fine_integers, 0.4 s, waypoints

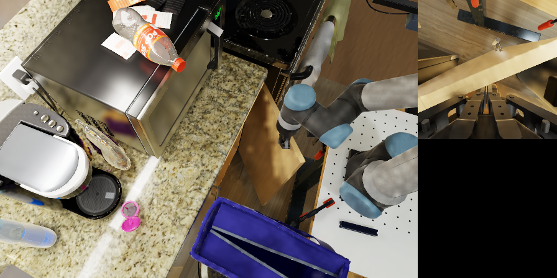R 308 -19 371, -6 -2 -100, -27 96 0, 1. Camera 412 457 1310, 14 -38 -91, -94 -34 0
30801,-1876,37096,4258,-30535,123,127

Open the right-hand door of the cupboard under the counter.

29405,-4258,36983,5247,-30394,168,4
